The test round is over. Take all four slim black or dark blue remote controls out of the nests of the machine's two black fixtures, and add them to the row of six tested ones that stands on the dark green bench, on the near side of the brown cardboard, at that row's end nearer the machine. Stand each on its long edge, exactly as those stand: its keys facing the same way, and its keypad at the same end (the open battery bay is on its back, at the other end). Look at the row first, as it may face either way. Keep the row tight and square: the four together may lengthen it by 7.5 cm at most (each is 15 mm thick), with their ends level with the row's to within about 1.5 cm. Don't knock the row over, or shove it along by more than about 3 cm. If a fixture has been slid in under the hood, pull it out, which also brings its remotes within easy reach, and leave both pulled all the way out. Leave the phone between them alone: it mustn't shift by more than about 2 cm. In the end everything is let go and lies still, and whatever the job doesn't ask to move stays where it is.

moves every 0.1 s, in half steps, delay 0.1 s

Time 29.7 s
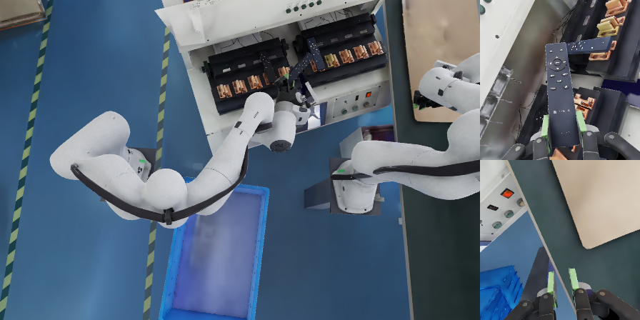C578 R677784371496600500598504483023e634650287 L551775395519540590560568457036e452714270

R390470556503432514518 L560492493516550535490
R387468552502432516508 L562492492516550535490
R382468541502432518500 L561494490516550535490
R381468537502432518500 L563496490517548537490
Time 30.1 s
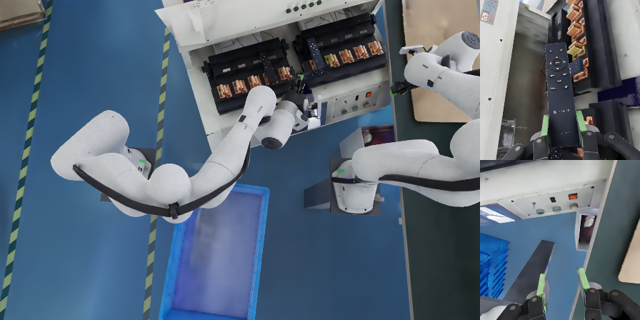C578 R650778384486599496590515540042e638651286 L565773392543537582517586453036e455713275

R379468525501432522500 L561496490515550538490
R377468520499430523500 L561496490514550536490
R379466517499430525500 L554498492513544530490
R379466517499430525500 L548500493512536526490
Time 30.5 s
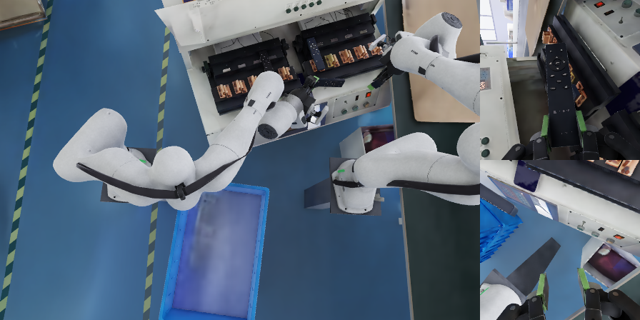C578 R624771388475596487554526580042e642651292 L577771391560541568478591464036e458709285

R381470517499432523500 L527504492505520515490
R383470516499434521500 L509500496499506504490
R399474515498444519500 L500502498
R417476513498452517500 L501504494
